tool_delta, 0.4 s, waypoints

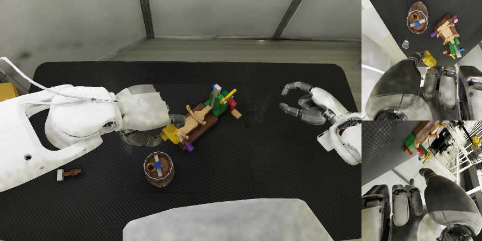R 303 640 367, -82 49 29, -32 2 -95, 30, tips -41 -78 199, -37 -112 198, -18 -77 99, 1 -78 93, 19 -85 82. L -33 526 216, 18 98 8, 73 -19 66, 24, tips -46 82 195, -45 116 197, -21 74 101, -1 77 95, 18 83 84. Camera 786, 0 91 42, 100 0 0

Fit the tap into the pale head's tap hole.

R500500500500500500502t500500500i500500500 L506447504510524539476i500500500l500500500
